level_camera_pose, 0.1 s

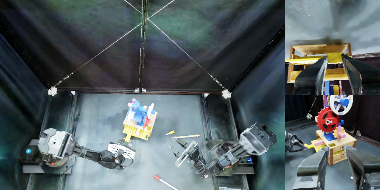R 184 1035 261, -72 4 69, 69 -3 72, 27. L -53 1175 299, 21 71 67, -95 0 30, 24. Camera 1231, 3 89 45, 100 -3 0
R546759315428504569569497572027 L487794325521571567405500530024

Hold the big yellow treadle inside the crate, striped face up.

R546759315428504569569498572028 L488794326522571567405500531013
